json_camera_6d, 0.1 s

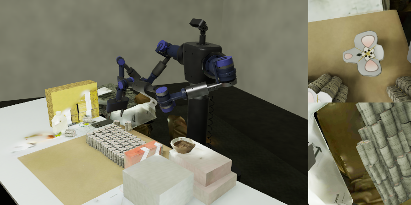R -276 -49 2389, -1 93 36, -35 -34 87, 90. L -290 105 2039, -23 73 65, 83 -19 52, 90. Camera 904, 0 -94 -34
{"right": {"position": [-0.276, -0.049, 2.389], "rotation": [-0.937, 0.113, -0.331, -0.349, -0.337, 0.874], "gripper": 0.090}, "left": {"position": [-0.290, 0.105, 2.039], "rotation": [-0.498, -0.660, 0.562, 0.835, -0.190, 0.516], "gripper": 0.090}}

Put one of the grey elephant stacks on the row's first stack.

{"right": {"position": [-0.277, -0.048, 2.386], "rotation": [-0.937, 0.113, -0.330, -0.348, -0.338, 0.874], "gripper": 0.090}, "left": {"position": [-0.289, 0.105, 2.041], "rotation": [-0.495, -0.662, 0.563, 0.837, -0.190, 0.513], "gripper": 0.089}}
